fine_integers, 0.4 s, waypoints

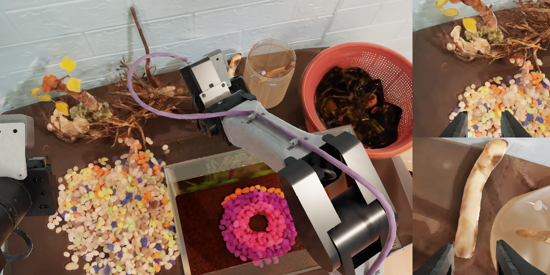R 537 -143 36, 61 -36 -71, -2 -90 44, 28. L 371 204 236, 68 -12 -72, -17 -99 0, 22. Camera 150 0 754, 37 -8 -92, -22 -98 0
53732,-14270,3645,25600,1737,8701,2804,37117,20426,23554,28475,-2418,11455,2163

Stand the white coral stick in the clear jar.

53353,-14300,893,25604,2205,8081,2830,37101,20404,23558,28466,-2423,11462,2206
